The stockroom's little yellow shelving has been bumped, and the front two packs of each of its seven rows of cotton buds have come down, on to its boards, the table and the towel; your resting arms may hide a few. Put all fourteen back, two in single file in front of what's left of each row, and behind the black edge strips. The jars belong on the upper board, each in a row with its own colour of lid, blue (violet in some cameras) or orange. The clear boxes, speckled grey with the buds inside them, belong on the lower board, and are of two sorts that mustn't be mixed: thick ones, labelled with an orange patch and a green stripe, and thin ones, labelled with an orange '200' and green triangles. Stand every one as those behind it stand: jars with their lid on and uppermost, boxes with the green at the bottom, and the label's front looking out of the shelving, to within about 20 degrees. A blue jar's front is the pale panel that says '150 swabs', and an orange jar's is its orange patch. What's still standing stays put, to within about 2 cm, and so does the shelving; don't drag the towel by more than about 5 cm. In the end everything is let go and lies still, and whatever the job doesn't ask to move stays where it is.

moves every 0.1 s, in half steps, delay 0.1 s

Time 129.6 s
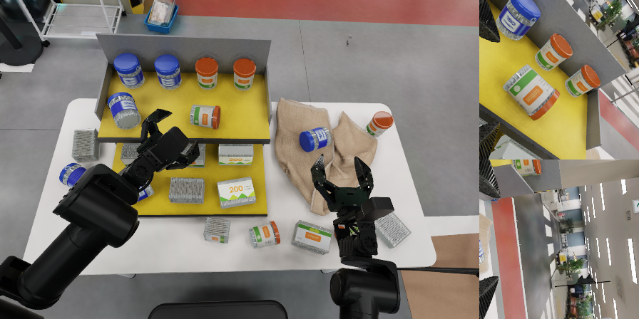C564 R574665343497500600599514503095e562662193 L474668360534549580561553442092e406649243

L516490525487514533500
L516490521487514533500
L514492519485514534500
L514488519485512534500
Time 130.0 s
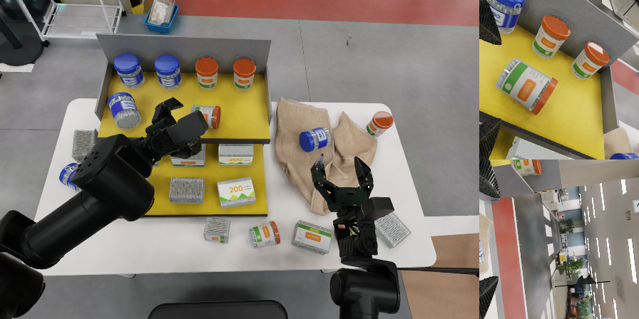C564 R574665343497500600599514503095e562662193 L477668363529565570542557430090e407636260

L516486519487512533500
L516486517487512535500
L513488515485510536500
L513486513485510536500
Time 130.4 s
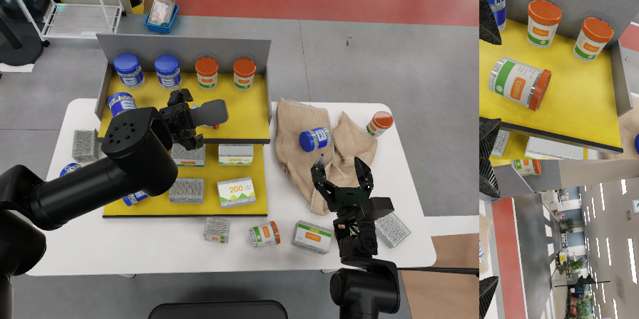C564 R574665343497500600599514503095e562662193 L480667365519577561525556421090e413622273

L511484511485510536500
L509484507485510536500
L509482505487510535500
L509484505489508533500
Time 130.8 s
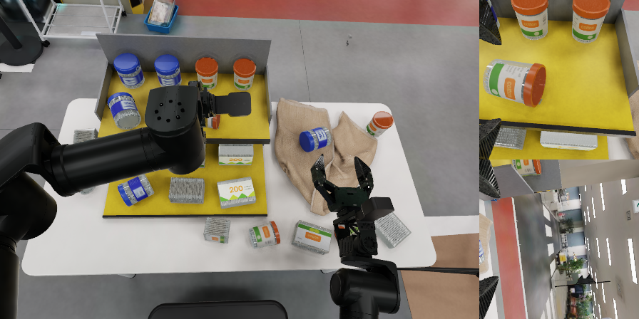C564 R574665343497500600599514503095e562662193 L483665365501587548504548413090e425605283

L506484503489506531500
L504486502490506527500
L502486502492506523500
L500494502495502513500
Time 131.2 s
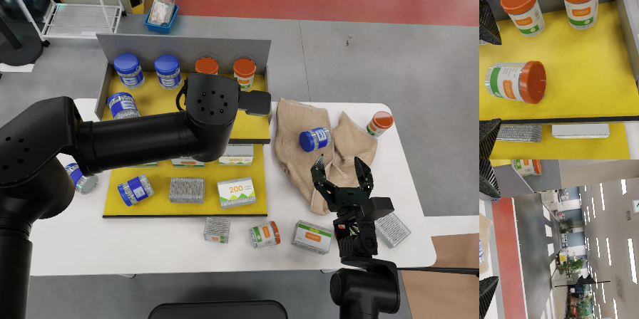C564 R574665343497500600599514503095e562662193 L485663364487590541491541409090e435595286

L498496504
hold
hold
hold
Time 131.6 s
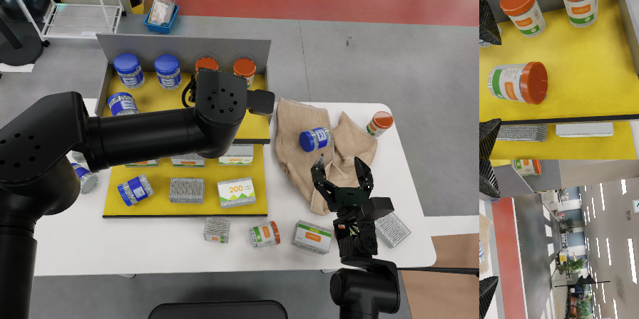C564 R574665343497500600599514503095e562662193 L485663365485590541491540409090e439594287

L506514503500502502500
L513528509499502506500
L511542513499502506500
L503544516
L497530510
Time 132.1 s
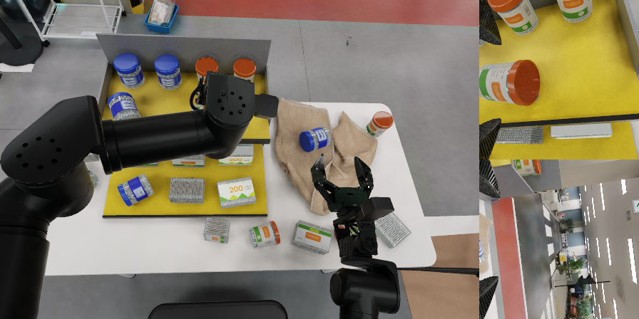C564 R574665343497500600599514503095e562662193 L486669368483590541488540409090e442596287

L497526506
L497524510
L497524508
L499518508
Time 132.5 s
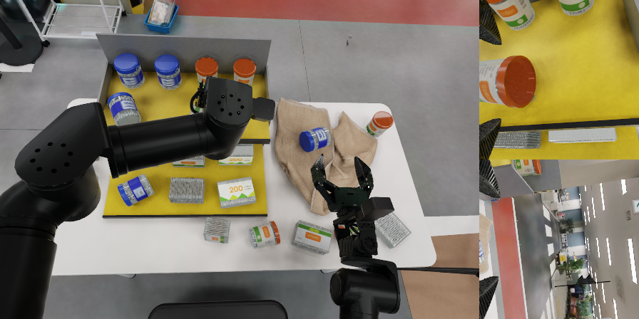C564 R574665343497500600599514503095e562662193 L486673369483590541488539409090e444599286

L499516508
L499516506
L500512504
L500510504
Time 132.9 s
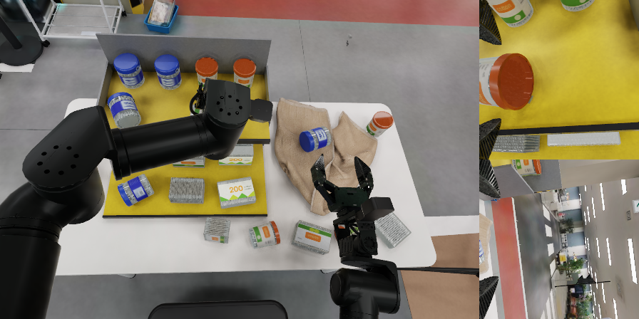C564 R574665343497500600599514503095e562662193 L485676370483590541488539409090e444601286

L501510506
L500508504500500500460e502518498
L502504502500502500460e502516498
L504508498498500498460
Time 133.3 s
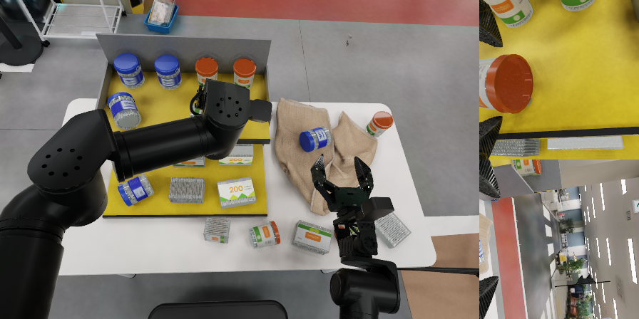C564 R574665343497500600599514503095e562662193 L485677371483589541488539409069e445603286

L500502500500500500460
L498504498500500500460
L500504498500500500460
L500504498500500500460
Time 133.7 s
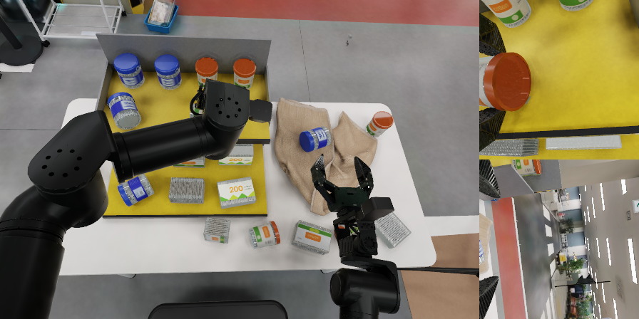C564 R574665343497500600599514503095e562662193 L485677371483589541488540409059e445604286

L500504498
L500504498
L500504498
L500504498
L500504498
L500504498
L500504498
L500504498
L500504498
L500504498
L500484498
L500462498
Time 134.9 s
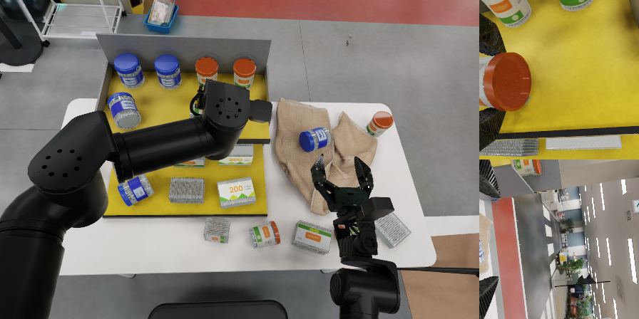C564 R574665343497500600599514503095e562662193 L485677371483589541488540409059e444603286

L501442508501498492490
L502434520506494483490
L502450526508490473490
L507466528509488467490
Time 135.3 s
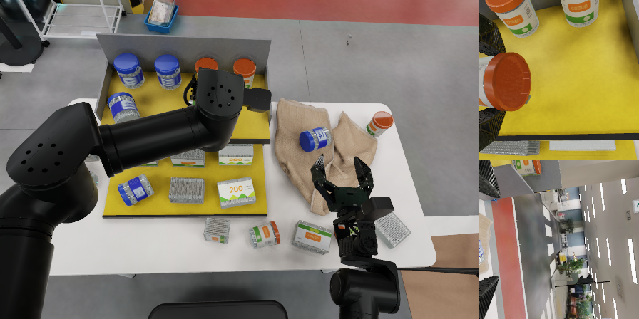C564 R574665343497500600599514503095e562662193 L485669372488590542493541409059e440601286

L504482526509486463490
L506490524508486461490
L506492522508486461490
L504494522509486463490
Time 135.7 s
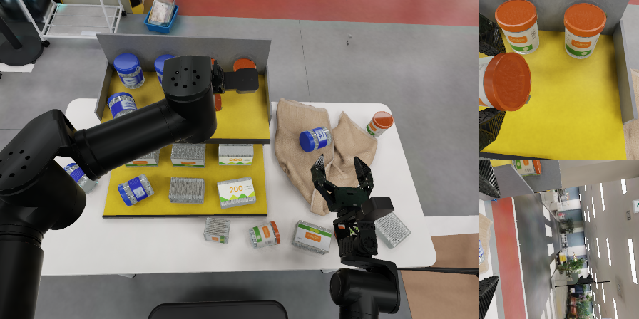C564 R574665343497500600599514503095e562662193 L486666378509587548515546413059e432607284

L504494520509486463490
L504494520508486461490
L504494520508484461490
L502494520507484463490
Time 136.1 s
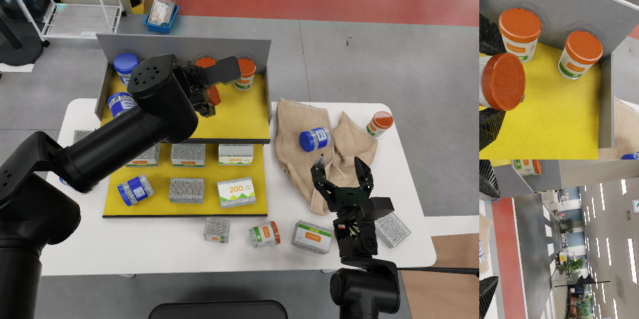C564 R574665343497500600599514503095e562662193 L487665382525580555536545418059e427617280

L504494518509486463490
L500492520509484463490
L497494516508484461490
L499492516509484463490
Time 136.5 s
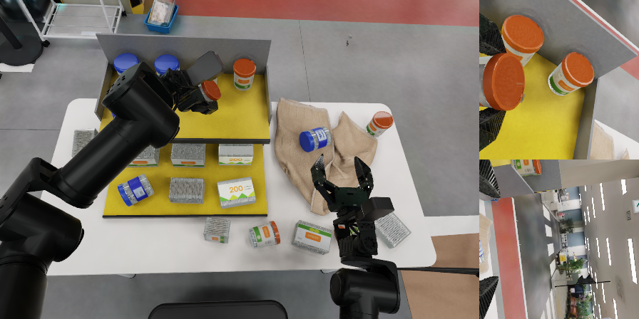C564 R574665343497500600599514503095e562662193 L487665386537570562553539424059e424626276

L497494512509484463490
L499492512509484463490
L499492510509484463490
L499490508509482463490
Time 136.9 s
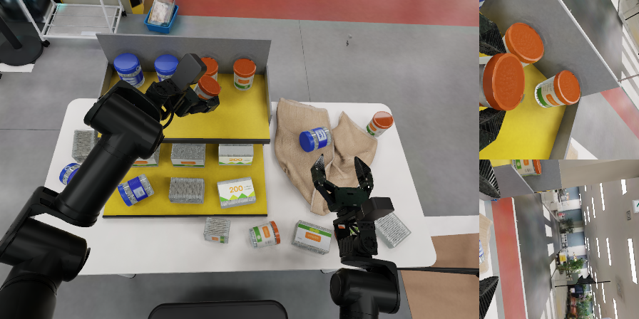C564 R574665343497500600599514503095e562662193 L487664388546553571571526434059e424638267

L497490506509482465490e500542462
L497490506509482465490e500536462
L491490507509484469490
L494492503509484469490
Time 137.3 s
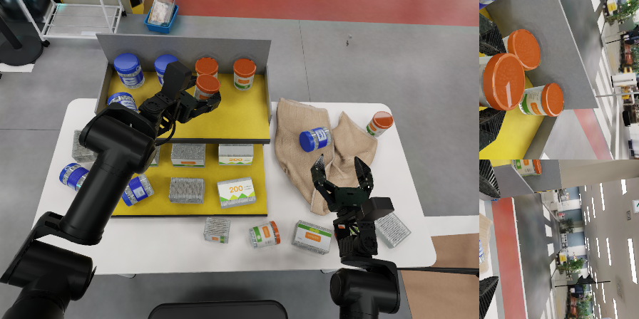C564 R574665343497500600599514503095e562662193 L487663389548539579582512444059e425645261

L496492500508486473490
L498494500504490480490e500516480
L496492502503494490490e491502493
L494494503
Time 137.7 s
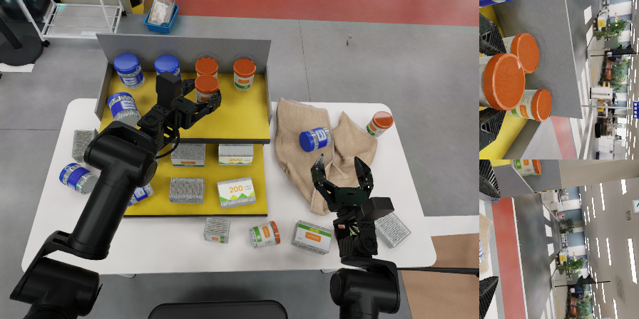C564 R574665343497500600599514503095e562662193 L487662389547527584587500451059e428651255

L498496502
L498494502
L498494502
L498494502
L500494502
L500494502
L500494502
L500496502
hold
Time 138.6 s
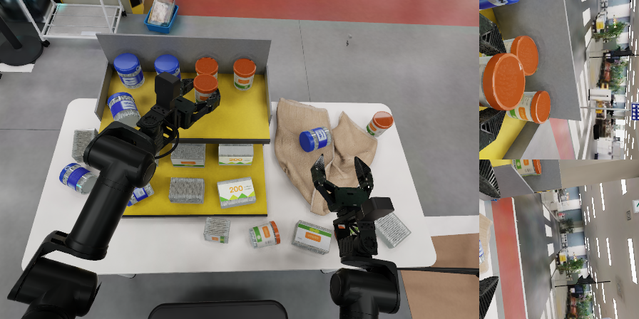C564 R574665343497500600599514503095e562662193 L487662390547527584587500452059e427651255

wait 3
L500504502504496498490
L498506504509494493490
L498520504509492493490
L495528507507490493490e499506490
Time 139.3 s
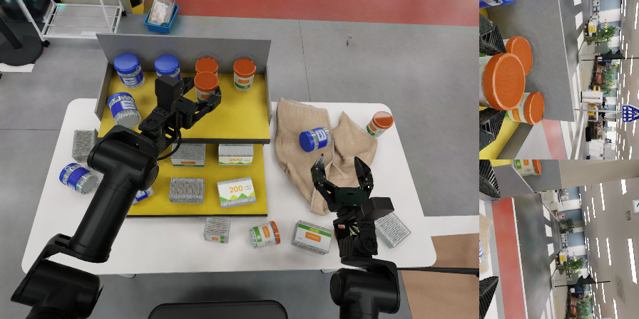C564 R574665343497500600599514503095e562662193 L487661391545521587589501454059e428652254

L499526506504494496490e492498499
L500528504
L499516506502500500490
L499512506
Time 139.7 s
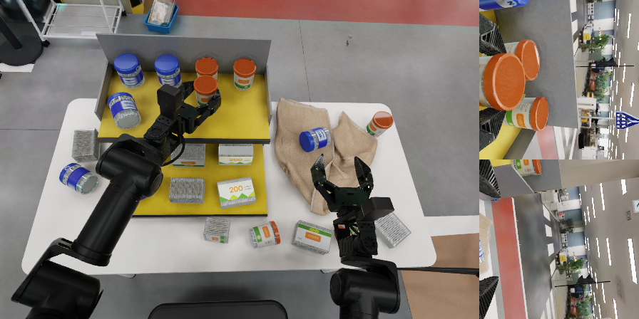C564 R574665343497500600599514503095e562662193 L486665392542516589590500457059e428652253

L500518504
L502516504e489490511
L502510502e483488512
L500508502500500502517
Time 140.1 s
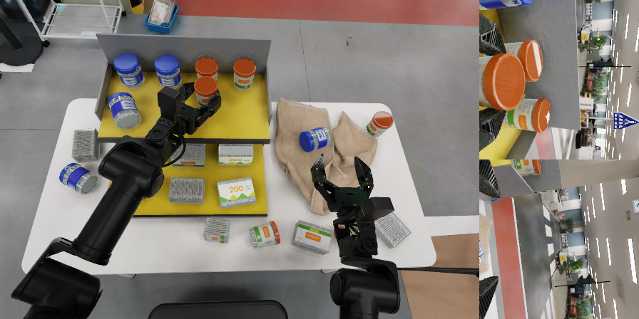C564 R574665343497500600599514503095e562662193 L486667393542516589590499457059e427651254

L500508500498500502517
L500508500498500502516
L500502500500500500508
hold
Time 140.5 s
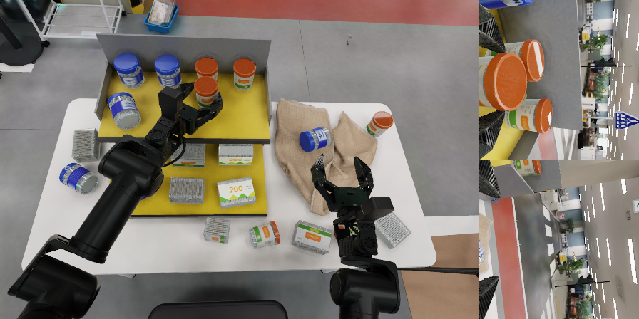C564 R574665343497500600599514503095e562662193 L486667393542516589590500457075e427651255

L498506500
L500504500
hold
hold
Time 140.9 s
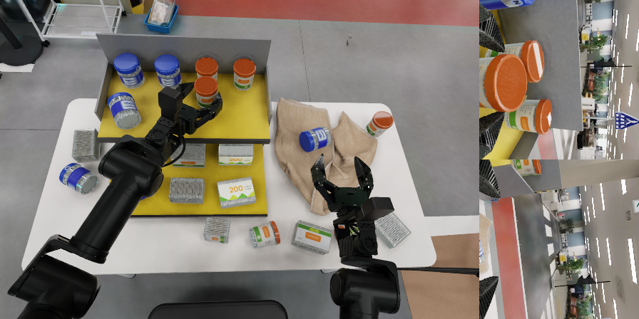C564 R574665343497500600599514503095e562662193 L486668393542516589590500457076e426651254

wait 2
L492498483
L483496463
L469492447
L466492437500502500500
L476494458
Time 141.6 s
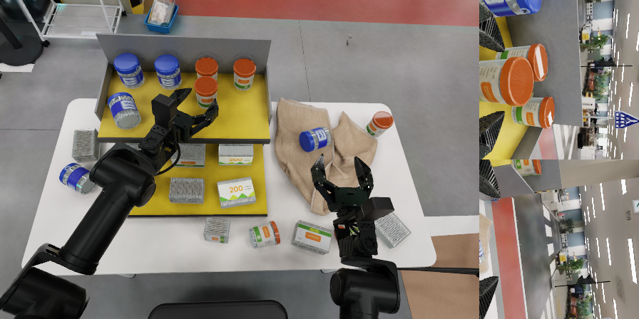C564 R574665343497500600599514503095e562662193 L483667385543517589590499457076e421653249

L472498458500504502506
L465498447500508502506
L456504442500510502505
L458506442500512502506
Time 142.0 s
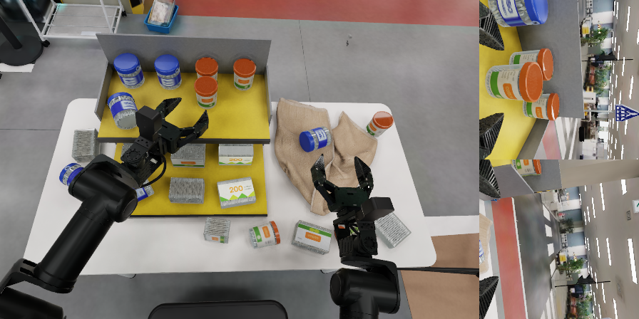C564 R574665343497500600599514503095e562662193 L477667376547517587588500453080e411653240

L458506442500514502505
L454508440500514504500
L452510440500514504506
L452512442500514504505
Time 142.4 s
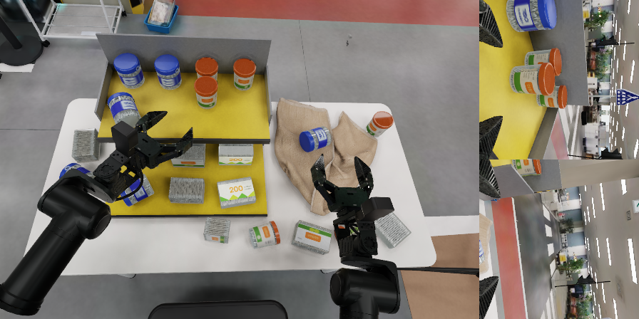C564 R574665343497500600599514503095e562662193 L469668364555518581583502444086e400650231

L452514442500514504500
L453518444498514504505
L451522444498514504500
L451520446500514504500
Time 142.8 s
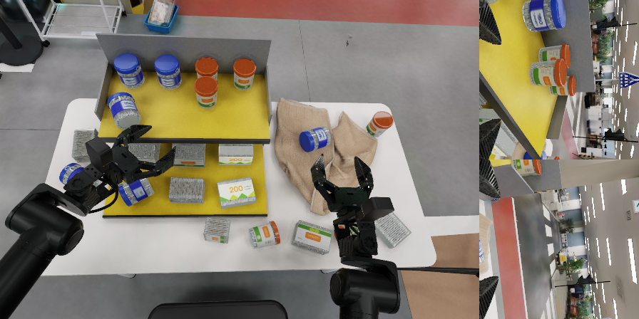C564 R574665343497500600599514503095e562662193 L459671350565519574575504434091e390644222

L447532451498512504500
L448538455498512504500
L450540454498512504500
L450544458498510502500
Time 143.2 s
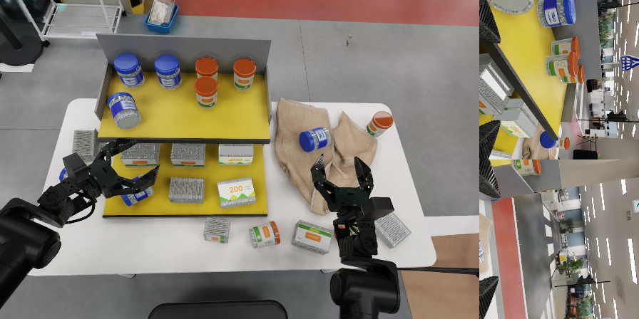C564 R574665343497500600599514503095e562662193 L451676342571521568568505427093e385640217

L450548462498510502500
L451552464498510504500
L451550466498510504500
L453552466498508502500
